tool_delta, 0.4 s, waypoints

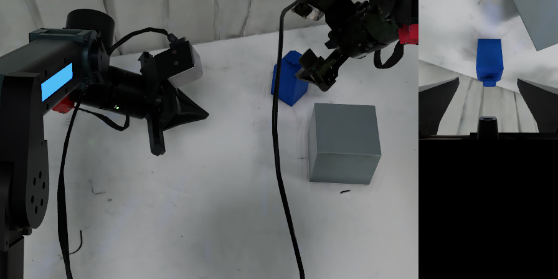R 167 671 627, -42 84 35, -64 0 -77, 84. L -14 653 506, 83 54 12, -15 2 99, 0. Camera 776, 0 82 58, 100 0 0

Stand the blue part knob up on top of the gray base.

R499500534500500500499 L500500500500500500500
